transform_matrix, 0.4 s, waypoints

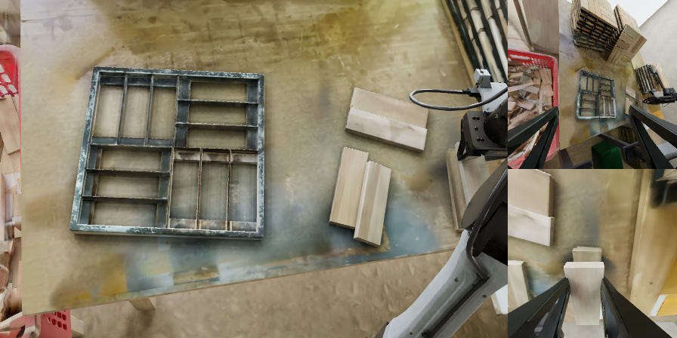R 355 -453 67, -2 1 -100, -2 -100 -1, 44. L 279 309 353, 70 -35 -62, 1 -87 50, 98. Camera -2 4 852, 38 -9 -92, -3 -100 8
right matrix: 1.000 -0.023 -0.019 0.355 -0.023 -1.000 0.008 -0.453 -0.019 -0.008 -1.000 0.067; gripper: 0.044
left matrix: 0.710 0.010 0.704 0.279 0.355 -0.868 -0.346 0.309 0.608 0.496 -0.620 0.353; gripper: 0.098

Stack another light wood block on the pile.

right matrix: 0.999 -0.037 -0.017 0.357 -0.037 -0.999 0.003 -0.454 -0.017 -0.002 -1.000 0.059; gripper: 0.000
left matrix: 0.710 0.005 0.705 0.279 0.352 -0.869 -0.349 0.309 0.610 0.496 -0.618 0.353
